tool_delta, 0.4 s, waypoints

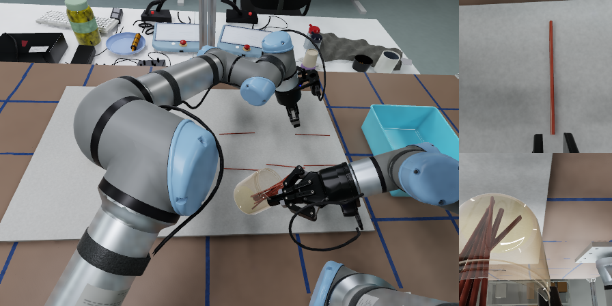R 138 543 293, -86 50 -6, 6 -1 -100, 4. L 271 643 649, 42 91 1, 1 0 -100, 18. Camera 711, 6 79 62, 100 -7 0

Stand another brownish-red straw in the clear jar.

R500500500500500500496 L502503550500500500499
